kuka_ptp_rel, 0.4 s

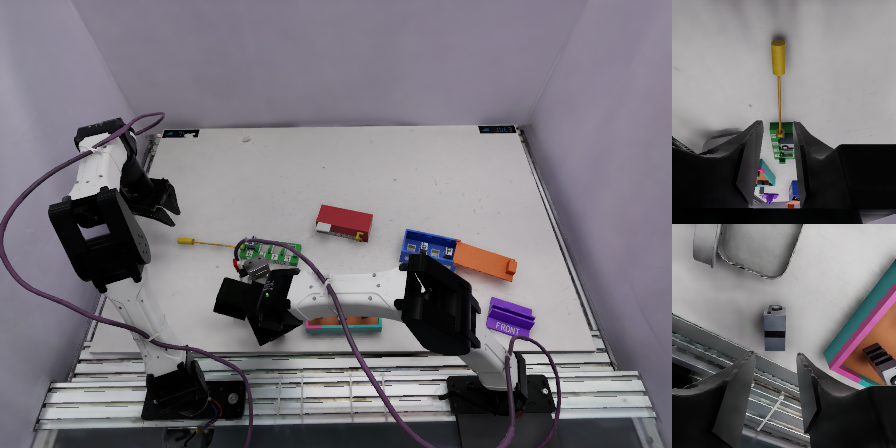R joints 77 124 99 -48 18 46, 133 144 55, 37 20 -91, 48 -88 0, 38. L joints 19 121 109 -78 0 -61, 383 401 116, 1 0 -100, 98 -19 1, 30. Camera -172 7 881, 56 1 -83, -2 -100 -2

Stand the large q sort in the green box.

R: PTP_REL {A1 0.19, A2 0.82, A3 -1.07, A4 2.16, A5 0.41, A6 0.69}
R: GRIP(38.6)
L: GRIP(30.4)
